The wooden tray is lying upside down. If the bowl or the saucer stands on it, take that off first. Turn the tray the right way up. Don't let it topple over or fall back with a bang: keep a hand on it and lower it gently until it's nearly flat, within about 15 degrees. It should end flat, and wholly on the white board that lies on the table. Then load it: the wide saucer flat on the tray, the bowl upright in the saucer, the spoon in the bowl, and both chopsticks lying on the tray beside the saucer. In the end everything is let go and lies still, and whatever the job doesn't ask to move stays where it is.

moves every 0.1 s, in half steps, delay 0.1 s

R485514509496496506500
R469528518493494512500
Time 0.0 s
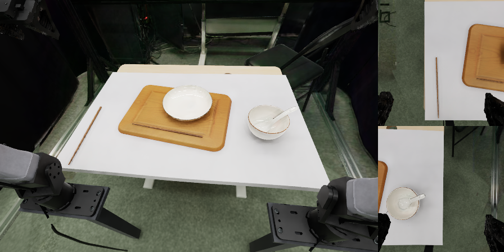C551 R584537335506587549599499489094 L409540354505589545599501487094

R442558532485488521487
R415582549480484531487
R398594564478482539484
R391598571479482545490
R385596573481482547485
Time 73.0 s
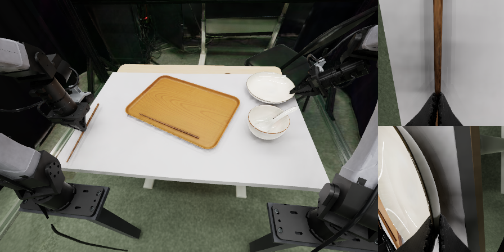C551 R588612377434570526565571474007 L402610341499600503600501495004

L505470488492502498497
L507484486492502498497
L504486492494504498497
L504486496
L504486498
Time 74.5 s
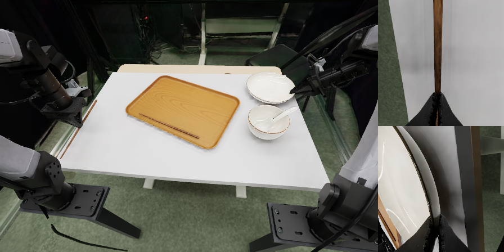C551 R588612377434571526566571475007 L404605340500600500600500491004

R498430498 L573498513500558500497
R494418498 L587498514500570500497
R488408495499504508494 L595500512498578500497
R478416493499504514494 L598506510496582500497
R472422492501504518494 L598510508494584502497
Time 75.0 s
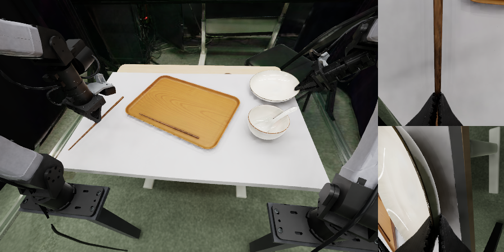C551 R592609378440576524572565475007 L420603343500600503587501451004

R470428494503506520494 L598512508494584502497
R472430496503506520494 L598510508496584504497
R472432498505506518494 L598510508496586504497
R472432498505506518494 L596512508494586504497
R474436500505506518494 L596514508494586504497
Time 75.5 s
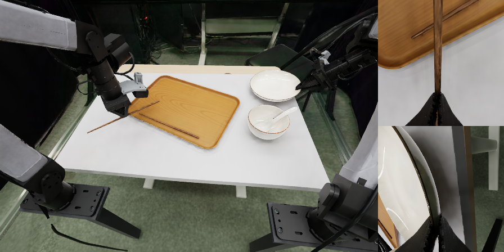C551 R592607377440577522572564474007 L442602346502600503547502412004

R476450502505506518494 L594514508494588506497
R478472503503504518494 L596514504494590506497
R484490505501504516494 L596514504494590506497
R490498505501502512494 L594516504494590506497
R494502506502502506494 L590520502494590508497
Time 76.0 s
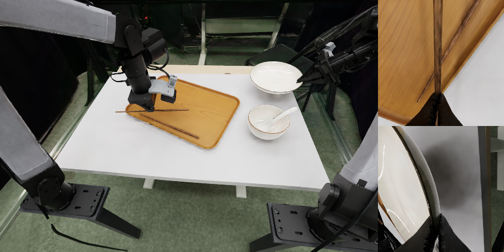C551 R589599377436573525568569474007 L464601350503600503492503400004

R498506506 L570546498494574508497
R500508504 L550572495493560510497
R502510502 L523580491491538509497
R504510502 L514572499496522506497
R504510502 L512556507500510500497
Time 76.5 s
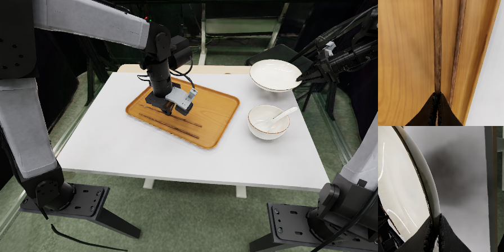C551 R588598377435571526566570474007 L475607349500600499454499411004

R504510502 L510552507
R502510502 L504550500
R502510502 L500550496
R502510502 L498544494496502504514
R502510502 L498542494498500504510
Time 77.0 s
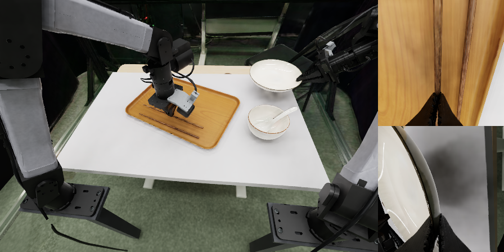C551 R588598377435571526566570474007 L477609351502600501451501413005

R502508500 L496542494496500504507
R502508498 L496540494
R500508498 L496534494
R500508498 L500520496
R500508498 L502506498
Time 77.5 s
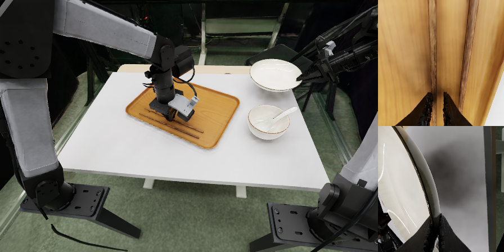C551 R589598378435571527567570475007 L476614350500600499451499413014

R500508498
R500506498 L500478498
R500504498 L500454498
L492412498500494500500
L486368499502488498500
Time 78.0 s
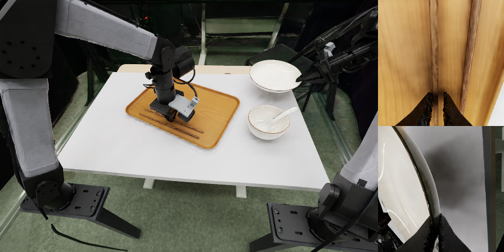C551 R588599378435571526566570474007 L477613351500600499451499413014

L456366497504464492506
L426376493507438488506
L398402490505418486509
L387430487501406488506
L393442487501404486509
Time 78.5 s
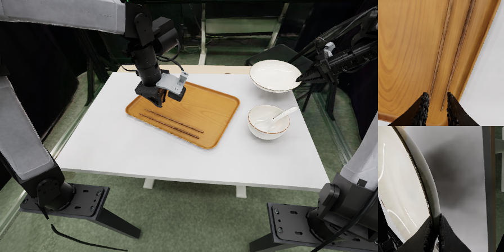C551 R588599378435571526566570474007 L468595352506600505475507403022

L401444488503404484507
L404440492505404482509
L404438494507404480506
L406440494509404481509
L404444492507404480507
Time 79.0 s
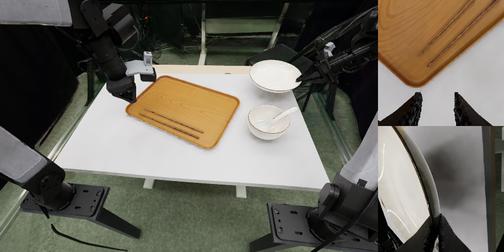C551 R589599377435571526566570474007 L448587352510599514533510406036

L404444490507404480510
L404446490507404480506
L405446486507404480509
L405448486507406480506
L411450484505410482508
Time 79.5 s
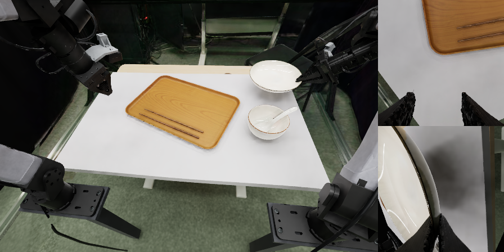C551 R589599377435571526566570474007 L429579353509596526580509441050

L417454485505416482506
L435458484505430484506
L449458489507442486500
L471462490509464491500
L484464493508478495500
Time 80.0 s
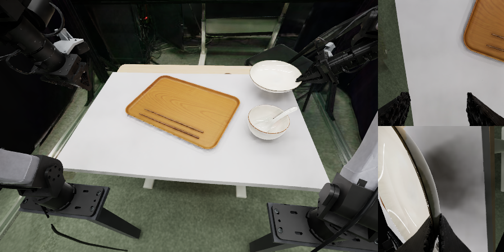C551 R589599377435571526566570474007 L415575351504596529598502481059

L492466496508488497500
L494466498508490497500
L494466498508492499500
L494466498510492499500
L494470500510494499500
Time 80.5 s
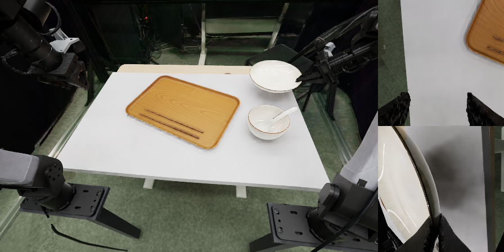C551 R589599377435571526566570474007 L414574351504596529599500486059

L496480500506496498500
L498492500
hold
hold
hold
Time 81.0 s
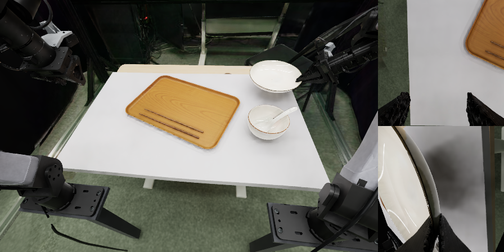C551 R589599377435571526566570474007 L414570350503594533599500489059

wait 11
R480500499500496502494
R462500500500492502494
R426500499500486500494
R394496503502480500494
R369488508506474498494
R363470515512474497494
